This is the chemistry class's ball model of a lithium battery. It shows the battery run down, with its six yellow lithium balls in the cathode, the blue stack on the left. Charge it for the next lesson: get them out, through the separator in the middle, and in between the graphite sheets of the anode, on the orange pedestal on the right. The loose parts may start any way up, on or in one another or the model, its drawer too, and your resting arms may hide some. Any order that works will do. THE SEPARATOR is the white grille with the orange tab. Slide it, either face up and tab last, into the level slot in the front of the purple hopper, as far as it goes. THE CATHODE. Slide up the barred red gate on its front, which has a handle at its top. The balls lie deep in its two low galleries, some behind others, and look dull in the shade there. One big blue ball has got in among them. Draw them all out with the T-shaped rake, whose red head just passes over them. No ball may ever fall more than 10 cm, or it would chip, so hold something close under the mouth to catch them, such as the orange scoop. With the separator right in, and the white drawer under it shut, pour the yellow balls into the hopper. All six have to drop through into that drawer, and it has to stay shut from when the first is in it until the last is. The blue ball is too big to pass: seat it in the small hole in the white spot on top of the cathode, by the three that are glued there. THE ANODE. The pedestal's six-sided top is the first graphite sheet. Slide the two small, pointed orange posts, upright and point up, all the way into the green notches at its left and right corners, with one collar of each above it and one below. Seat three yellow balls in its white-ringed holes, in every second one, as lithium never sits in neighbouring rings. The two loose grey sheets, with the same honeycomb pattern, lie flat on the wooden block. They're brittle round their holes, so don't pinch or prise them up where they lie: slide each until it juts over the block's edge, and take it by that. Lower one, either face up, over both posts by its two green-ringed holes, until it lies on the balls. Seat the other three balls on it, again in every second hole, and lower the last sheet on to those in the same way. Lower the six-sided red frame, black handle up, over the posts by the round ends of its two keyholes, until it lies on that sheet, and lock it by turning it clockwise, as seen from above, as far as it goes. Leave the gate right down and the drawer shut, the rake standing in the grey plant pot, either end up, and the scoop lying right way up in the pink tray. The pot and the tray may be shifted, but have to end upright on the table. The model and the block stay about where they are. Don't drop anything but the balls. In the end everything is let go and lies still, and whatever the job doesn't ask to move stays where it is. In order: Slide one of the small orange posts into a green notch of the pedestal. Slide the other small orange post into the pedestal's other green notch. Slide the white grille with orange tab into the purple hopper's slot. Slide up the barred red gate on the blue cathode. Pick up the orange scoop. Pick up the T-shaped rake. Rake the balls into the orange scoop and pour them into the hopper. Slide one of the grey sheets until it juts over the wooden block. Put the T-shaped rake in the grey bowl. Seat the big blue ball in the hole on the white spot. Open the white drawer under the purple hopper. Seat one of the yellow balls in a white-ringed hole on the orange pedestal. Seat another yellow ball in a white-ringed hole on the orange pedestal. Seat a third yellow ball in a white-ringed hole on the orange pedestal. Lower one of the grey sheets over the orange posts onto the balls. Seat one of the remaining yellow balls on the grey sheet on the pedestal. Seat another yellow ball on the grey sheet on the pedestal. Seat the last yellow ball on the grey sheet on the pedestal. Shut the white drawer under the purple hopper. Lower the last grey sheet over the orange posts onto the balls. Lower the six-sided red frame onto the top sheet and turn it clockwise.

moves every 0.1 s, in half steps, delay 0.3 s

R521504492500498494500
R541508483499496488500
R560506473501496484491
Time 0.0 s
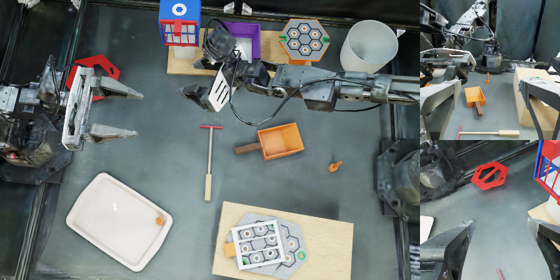C573 R487684345418550528542519589065 L469659314600504493507506600065

R570500470501496484491
R573500466501494484495
R575502466501492484493
R575504466501492482493
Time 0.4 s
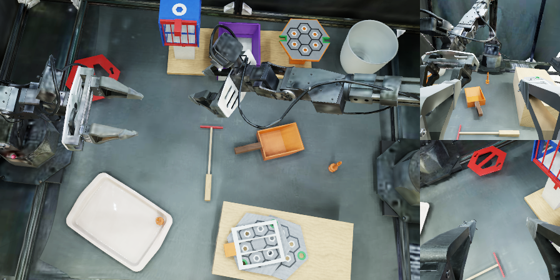C573 R497688342423558526542515590057 L469659314600504493507506600065

R578506467499494482500
R550502476499494488500
R550502476499494490493
R562506473499494488493
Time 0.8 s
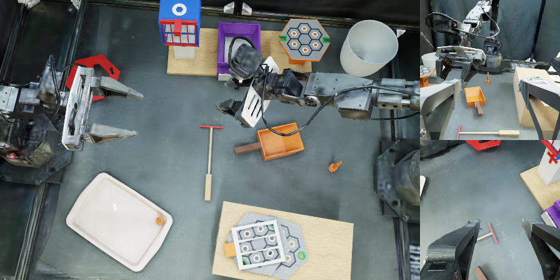C573 R510690336429567523540511591050 L469659314600504493507506600065

R574510468499492484500
R550508476499494488500
R550508476499494488493
R562512471499492486493
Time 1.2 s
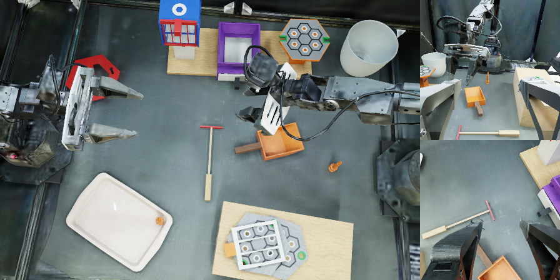C573 R519692332434572520538508592044 L469659314600504493507506600065

R573514466499490484495
R552510478499494490500
R550510476499494490493
R562516473499492486493
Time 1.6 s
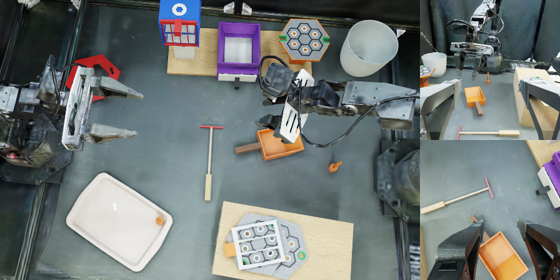C573 R529693328439577518534506594038 L469659314600504493507506600065

R573518466499490484500
R550514476499492488500
R552514478499492490494
R562518471497490488494
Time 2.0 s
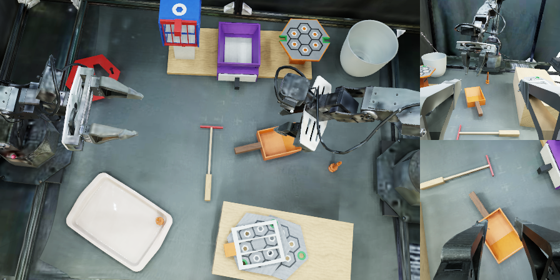C573 R540695324444582515531504595031 L469659314600504493507506600065

R574520468497490486500
R552516478497494490500
R552516478497494490500
R562518471497490490500
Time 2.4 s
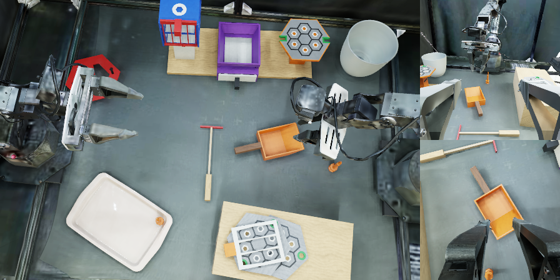C573 R552698318450586511525502597025 L469659314600504493507505600065

R573520466497488488500
R552518476497492490500
R552518478499492492500
R562520471499490492500
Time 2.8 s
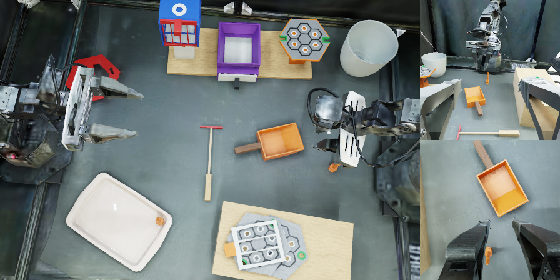C573 R561699315453588509522502598025 L469659314600504493507505600065

R573522466499488492500
R552518476500492494500
R544518478500492500500
R547520480502492506500
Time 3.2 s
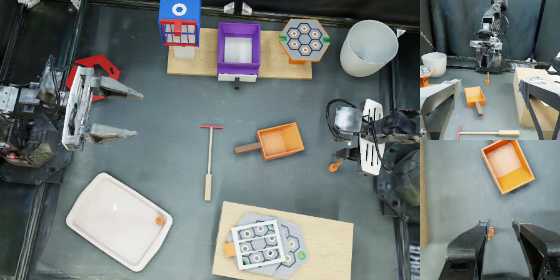C573 R571701311455589507517501599025 L469659314600504493507505600065

R544520478503492508500
R539520481502492506500
R529518484500494502500
R515520491
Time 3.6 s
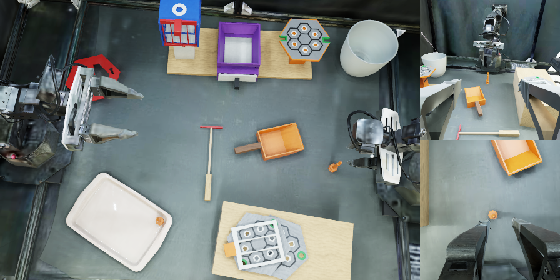C573 R579703307452587506512500599025 L469659314600504493507505600065

R504524496
R496524496
R496524496
R496524496
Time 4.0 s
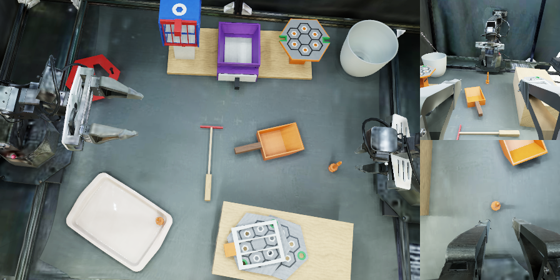C573 R584706305448585506509499600025 L469659314600504493507505600065

R496524498
R498522498
R500518498
R502514498
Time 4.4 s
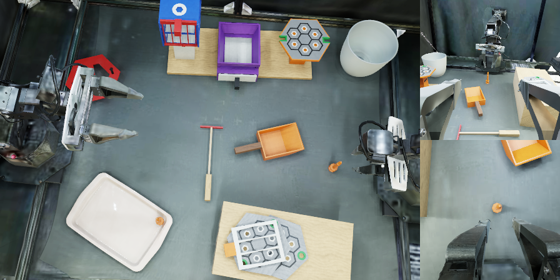C573 R582708305448585506508499600025 L469659314600504493507505600065

R502510498
R502508498
R502508498
R502508498
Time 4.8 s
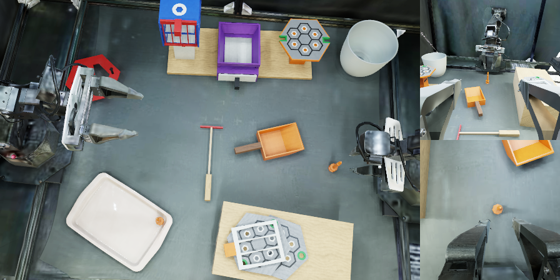C573 R582709305448585506508499600025 L469659314600504493507505600065

R502508500
hold
hold
hold
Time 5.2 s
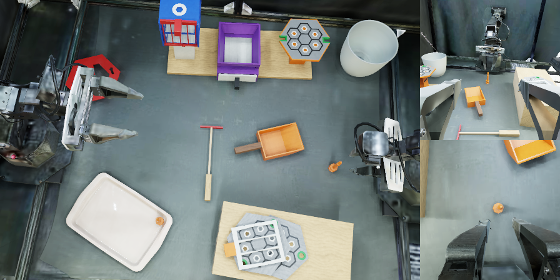C573 R582710304450586505508499600025 L469659314600504493507505600065

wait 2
R492518501500504500500
R484532501500508500500
R484528501
R486524501502502500500
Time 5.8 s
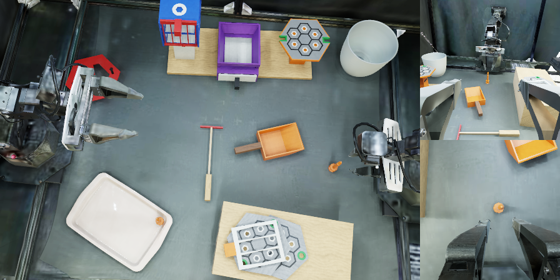C573 R582711305450586505509500600025 L469659314600504493507505600065

R488524501
R488522499502504500500
R488518501
R492514499
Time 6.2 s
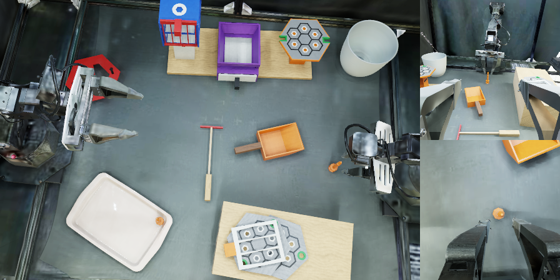C573 R579716305450586507514500599025 L469659314600504493507505600065

R494512500
R492512501
R492514499
R492512501
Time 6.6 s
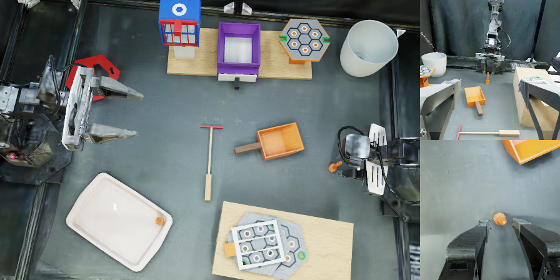C573 R578719305451587508515499599025 L469659314600504493507505600065

R496508498
hold
R500500498500500502476
R500500498500500502476
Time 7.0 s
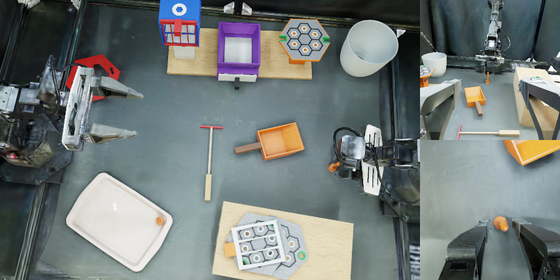C573 R576721305451587508515499599025 L469659314600504493507505600065

R502500498500500500489
R502500498500498500493
R500498498500498500493
R500498500500500500493
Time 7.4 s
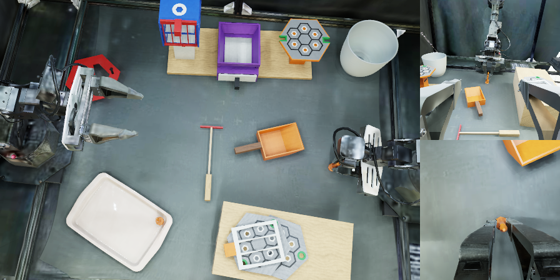C573 R576721305450586508515499599008 L469659314600504493507505600065

hold
hold
hold
hold
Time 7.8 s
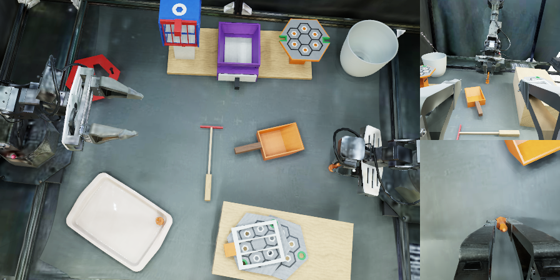C573 R576721305450586508515499599008 L469659314600504493507505600065

R500478502
R500456502
R487436515
R474426530
R466438553498502502493
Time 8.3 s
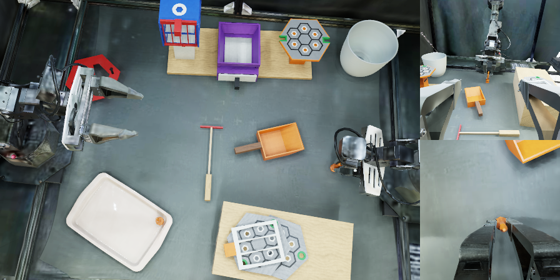C573 R578719305451587508515499599008 L469659314600504493507505600065

R459450566498500504493
R456460572
R466470551496504504493
R466472549
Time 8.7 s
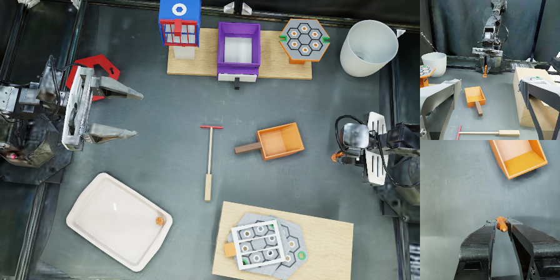C573 R574710310452587508512498599008 L469659314600504493507505600065

R459466560498498502493
R456462572
R466470553
R466470553500500504493
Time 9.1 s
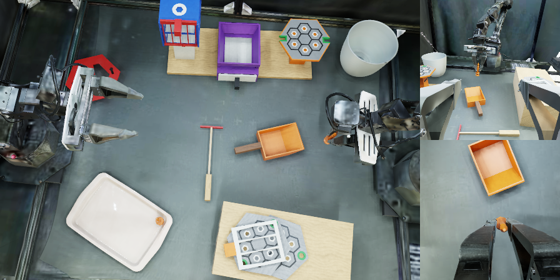C573 R569706320452587507511499599008 L469659314600504493507505600065

R461468561
R456464576500498504493
R468472555
R467476557
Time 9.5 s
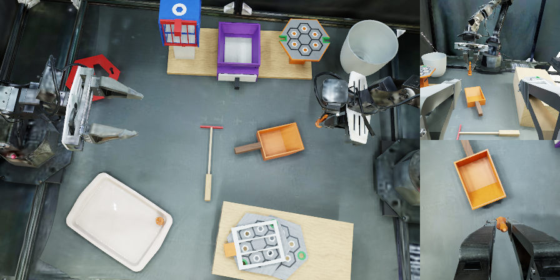C573 R563702330452588505510499599008 L469659314600504493507505600065

R459476564502498504493
R454474578
R469478557
R467480559502498504493
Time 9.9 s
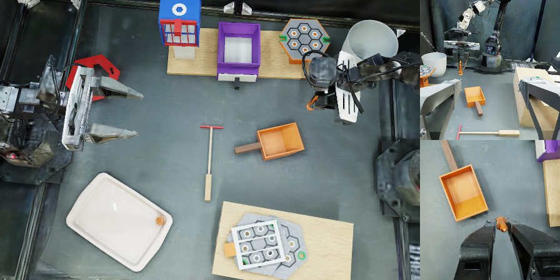C573 R558700339452588504509500600008 L469659314600504493507505600065

R461484567502496506493
R456484580502498506493
R469484561
R467484559502500504493
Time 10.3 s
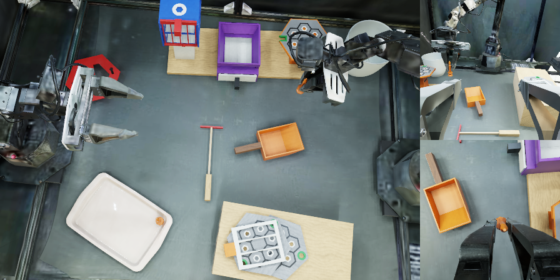C573 R553699349453588503507500600008 L469659314600504493507505600065

R459486568502496504493
R454488578502496504493
R471486559502498506493
R471484557504498506493
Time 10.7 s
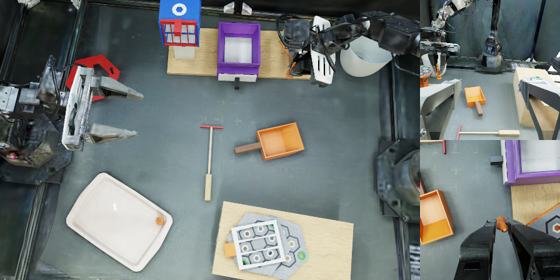C573 R547699359452588502506501600008 L469659314600504493507505600065

R467482561504498506493
R465484563504500506493
R473482556504500506493
R483480540504500504493
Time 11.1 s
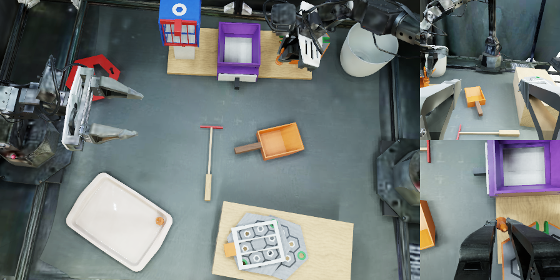C573 R542701368452588501504501600008 L469659314600504493507505600065

R485478533504498504493
R485478531504498504493
R487478533504500506494
R489478531504500506493
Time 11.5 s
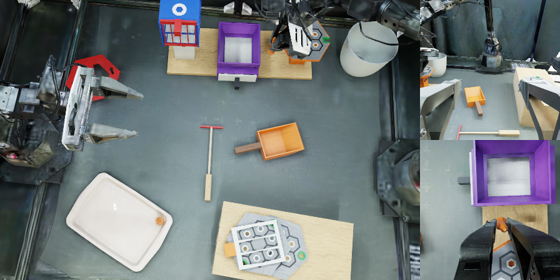C573 R537702376453588500503501600008 L469659314600504493507505600065

R490476527504500506493
R498476520504500506494
R505476516504500506494
R511474515504500506493
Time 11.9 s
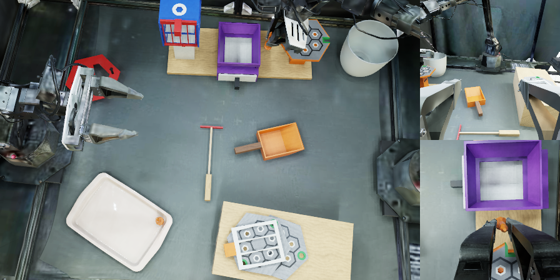C573 R536703379453588500503501600008 L469659314600504493507505600065

R509474513504502506494
R503472510504502506494
R500474504
R498474504
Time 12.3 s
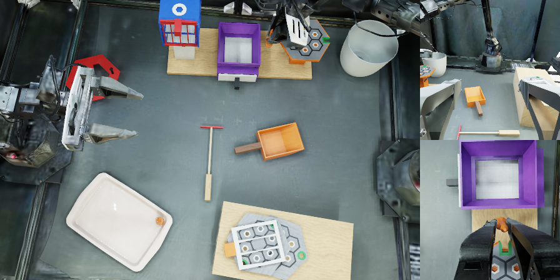C573 R537703381452588500502501600008 L469659314600504493507505600065

R498474504
R498474504
R498476504
R500482504
R500490502
hold
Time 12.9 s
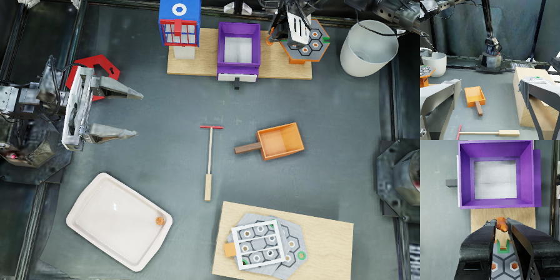C573 R537701381451587501503500600008 L469659314600504493507505600065

hold
hold
hold
R508500499498498500494
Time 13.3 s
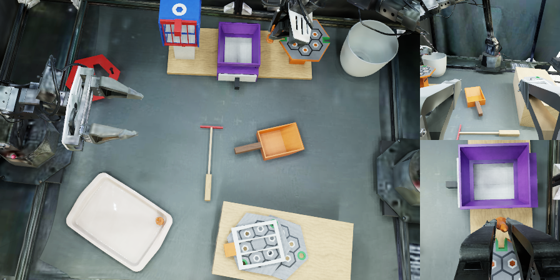C573 R537699382450587502503499600008 L469659314600504493507505600065

R514500499
R520502498494498500494
R520502498494498500494
R514502497
R506504496
R501502494
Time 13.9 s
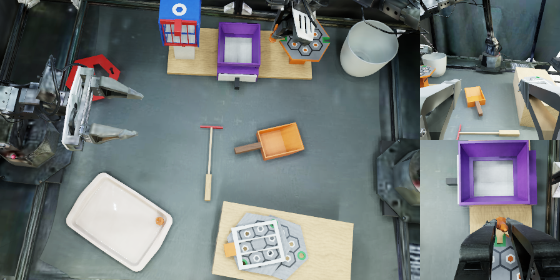C573 R539699382450586500502500600008 L469659314600504493507505600065

R500502496
hold
R500502496
R504502498
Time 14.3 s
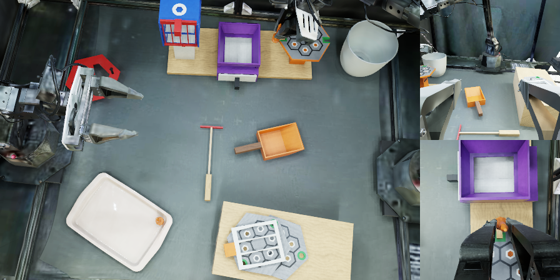C573 R541699382450586499501502600008 L469659314600504493507505600065

R506502498
R510502497
R512500499
R512500501
R512500503
R512500501
R512500499
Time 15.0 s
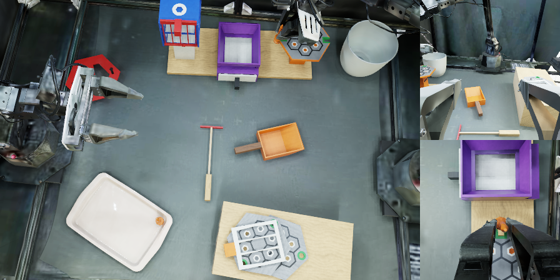C573 R542700382450586499501502600008 L469659314600504493507505600065

R508502499
R506502500
hold
hold
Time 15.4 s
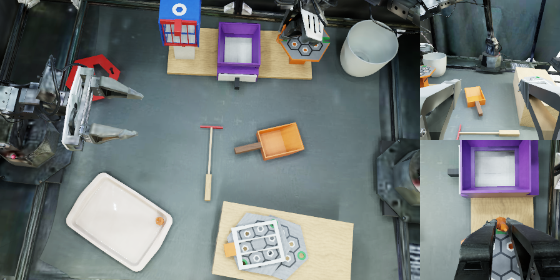C573 R544699382450586499501502600008 L469659314600504493507505600065

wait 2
R506500500
R508502499
R510502499
R510502499498498502494
R506500500
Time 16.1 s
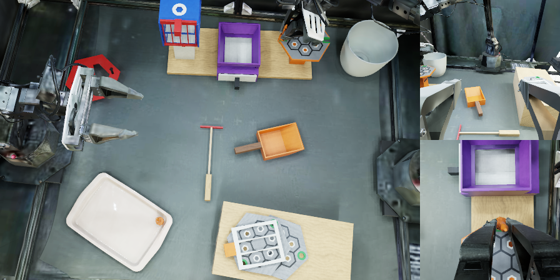C573 R545699382450587499501502600008 L469659314600504493507505600065

hold
R504500500
R504502502
R504502500
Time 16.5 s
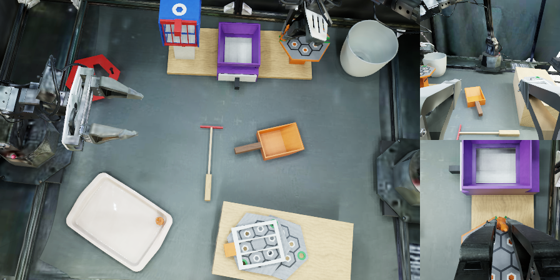C573 R545699381449586498500502600008 L469659314600504493507505600065

R504502502
hold
R504502500
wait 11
R502502500500500498520
R500500502500500500520
R500498502500502500514
R490496497
R490498495
R490498495
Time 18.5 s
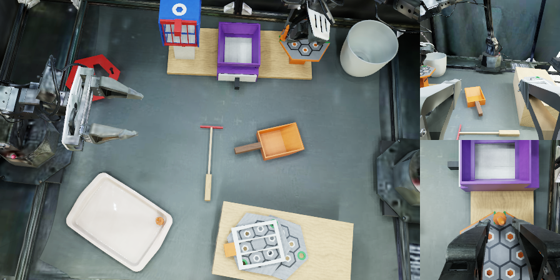C573 R548700382450586498501503600026 L469659314600504493507505600065

R492498497
R494496499
R496498500
hold
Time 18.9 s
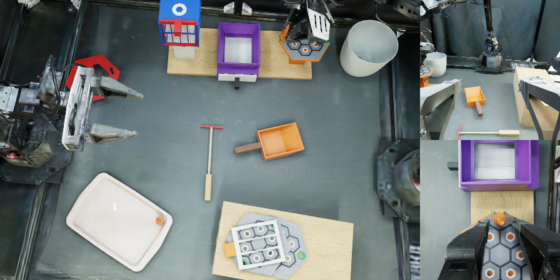C573 R547700382450586498500503600026 L469659314600504493507505600065

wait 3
R508482499
R518462501
R522438502
R525424510
R542432503505502494500
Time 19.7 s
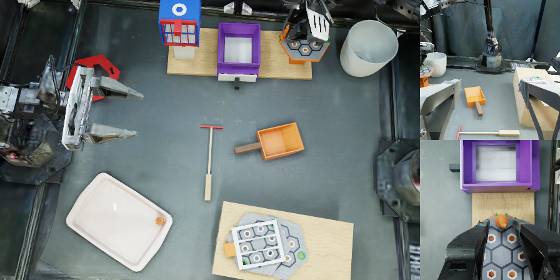C573 R547698380449586497500503600026 L469659314600504493507505600065

R561448491507502485500
R577472482508504477500
R584492475506506473500
R590508472504506472500
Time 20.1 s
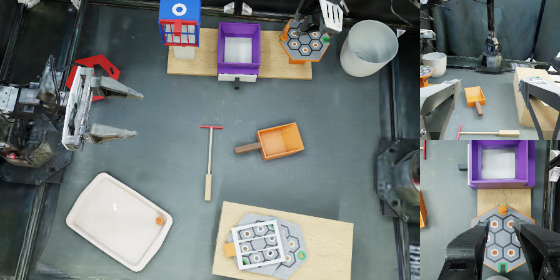C573 R551687380451587498500502600026 L469659314600504493507505600065

R561510481502504480500
R563512481502504480505
R572512476502506478505
R584510471504506474500
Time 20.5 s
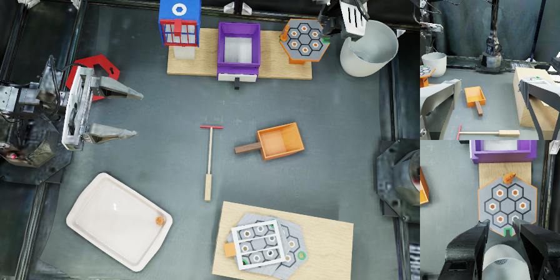C573 R565684375464593504503497600026 L469659314600504493507505600065

R561512483502504480500
R563514481502504480500
R572516476502506476500
R584514471504506472500
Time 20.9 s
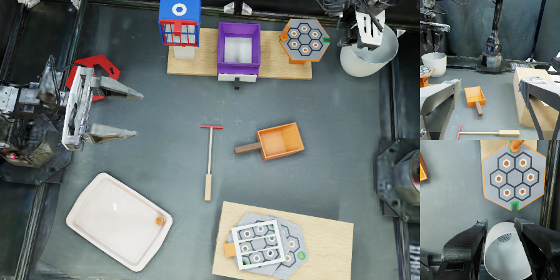C573 R576684370476597507505494600030 L469659314600504493507505600065

R559512481500504480500
R557514483500504480500
R559518481500506480500
R561518481500506478500
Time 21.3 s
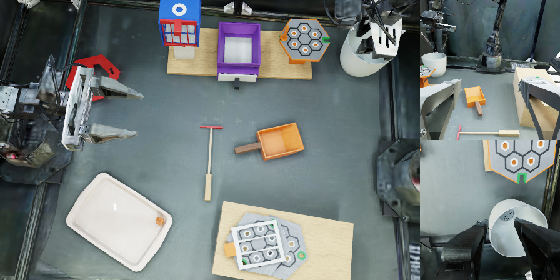C573 R585685366486598511507490599030 L469659314600504493507505600065

R553518484500504480500
R543516488499502484500
R530522496497502490500
R518528501498502494500
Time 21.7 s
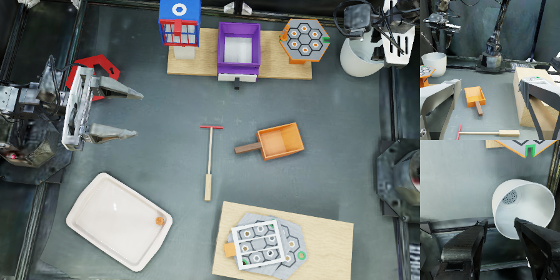C573 R593686363496599513508487599030 L469659314600504493507505600065

R514532503498502494500
R510530505
R510530503496500496500
R508530503496500496500
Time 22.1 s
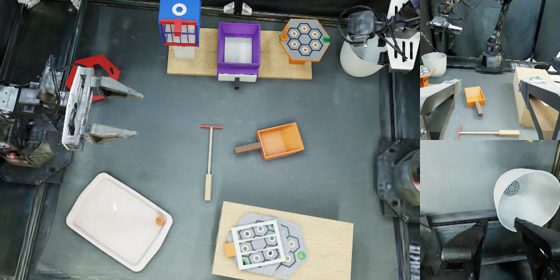C573 R597688362500599514508486599030 L469659314600504493507505600065

R510530503496500494500
R508524503496500494500
R508518503496500494500
R510516501496500496500
